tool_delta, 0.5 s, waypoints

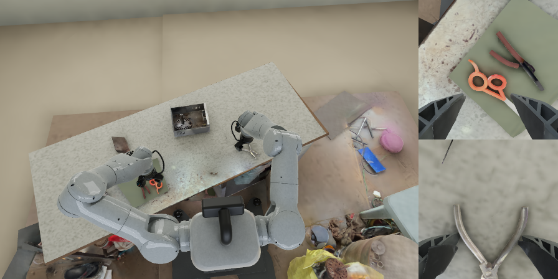R 194 1270 613, 0 100 0, 72 0 69, 79. L -293 1202 394, 0 100 0, -94 0 35, 60. Camera 1282, -1 89 46, 100 1 0

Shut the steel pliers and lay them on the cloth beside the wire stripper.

R497500498501499499460 L500500500501500500501
